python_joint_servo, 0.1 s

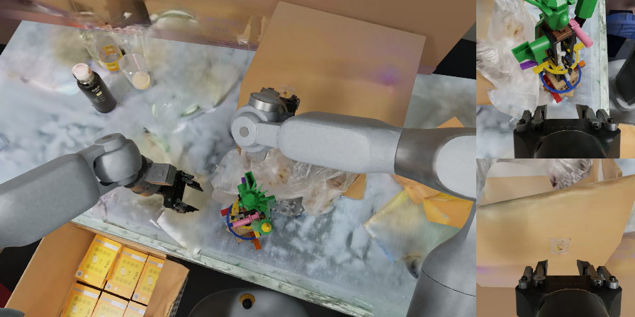R joints 54 78 -96 94 -12 -15 -69, 623 -95 328, 64 -27 -72, 38 93 -1, 50. L joints -58 -37 115 -109 -53 10 47, 387 130 211, -6 -48 -88, -97 22 -5, 50. Camera 151 36 1158, 34 -1 -94, -4 -100 0
right.servo_j([0.935, 1.366, -1.671, 1.639, -0.211, -0.256, -1.197])
right.gripper.move(0.050)
left.servo_j([-1.005, -0.644, 2.002, -1.900, -0.920, 0.176, 0.815])
left.gripper.move(0.050)

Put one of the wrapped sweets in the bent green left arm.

right.servo_j([0.931, 1.363, -1.671, 1.640, -0.214, -0.255, -1.196])
right.gripper.move(0.051)
